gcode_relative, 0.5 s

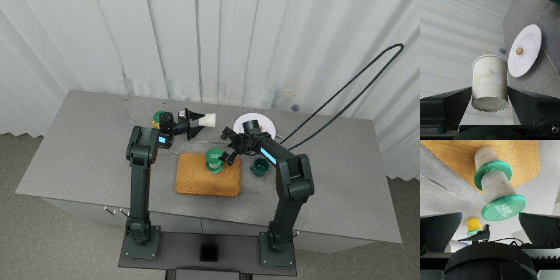R 355 -50 193, 14 64 -75, -85 47 24, 85. L 512 57 199, 45 -88 -16, -34 -1 -94, 58. Camera -150 -9 1169, 50 3 -87, 5 -100 0

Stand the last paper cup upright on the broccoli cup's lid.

T1 G91 G1 X36.2 Y-1.0 Z0.9 A10.4 B14.2 C-10.4 S86.0
T2 G91 G1 X0.0 Y0.0 Z0.0 A0.0 B0.0 C0.0 S56.1
